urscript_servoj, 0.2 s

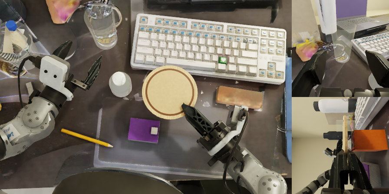R joints 2 -17 -5 3 89 55 26, 237 -65 85, 63 78 1, 1 1 -100, 4. L joints -32 73 -76 -4 -62 -40 23, 324 163 98, 93 -33 -15, -33 -94 1, 69. Camera 100 0 729, 23 3 -97, 14 -99 0
servoj([0.0375, -0.2977, -0.0817, 0.0585, 1.5594, 0.9646, 0.4620]) # right
rq_move(243) # right
servoj([-0.5579, 1.2746, -1.3304, -0.0627, -1.0752, -0.7038, 0.4034]) # left
rq_move(34) # left

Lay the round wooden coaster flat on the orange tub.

servoj([0.0235, -0.3005, -0.0648, 0.1090, 1.5111, 0.9466, 0.5119]) # right
rq_move(255) # right
rq_move(31) # left
